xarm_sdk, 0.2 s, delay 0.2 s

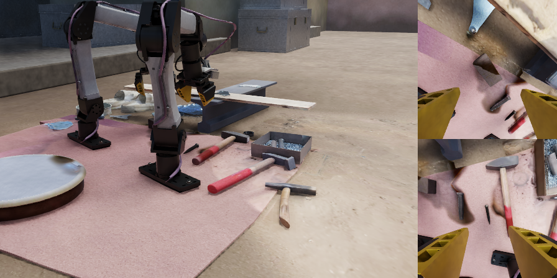R 225 -84 165, 23 11 -97, 21 -98 -6, 63. L 281 212 147, 15 1 -99, 76 -63 11, 94. Camera -660 -1143 454, 63 72 -29, 75 -66 0
right.set_servo_cartesian([224.8, -83.5, 165.0, -176.6, -14.3, 11.3])
right.set_gripper_position(571)
left.set_servo_cartesian([280.6, 211.8, 146.7, 173.7, -5.5, 50.9])
left.set_gripper_position(850)

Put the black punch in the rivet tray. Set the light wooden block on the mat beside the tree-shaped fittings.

right.set_servo_cartesian([212.1, 10.9, 92.4, -179.4, -13.9, 6.5])
right.set_gripper_position(435)
left.set_servo_cartesian([282.9, 198.7, 75.7, 179.9, -7.4, 82.5])
